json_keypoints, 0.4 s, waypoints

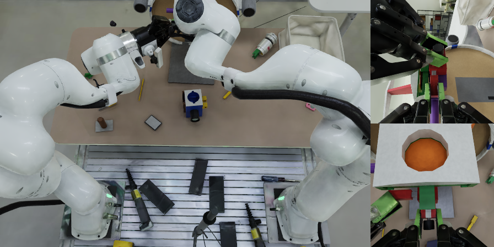R 507 19 315, 57 -3 -82, -5 -100 0, 22. L 531 75 318, 55 -83 -5, -8 1 -100, 13. Camera -245 18 1165, 42 2 -91, 2 -100 -1
{"right": {"points": [439.1, 22.4, 414.1, 508.2, 40.2, 315.3, 505.9, -1.7, 315.1]}, "left": {"points": [464.6, 175.1, 323.9, 529.7, 75.5, 301.3, 532.4, 75.2, 334.4]}}

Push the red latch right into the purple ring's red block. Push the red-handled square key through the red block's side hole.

{"right": {"points": [439.5, 22.7, 414.4, 507.8, 29.4, 315.5, 506.8, 9.4, 315.4]}, "left": {"points": [464.9, 161.2, 325.9, 530.5, 61.4, 309.9, 532.1, 61.3, 329.8]}}
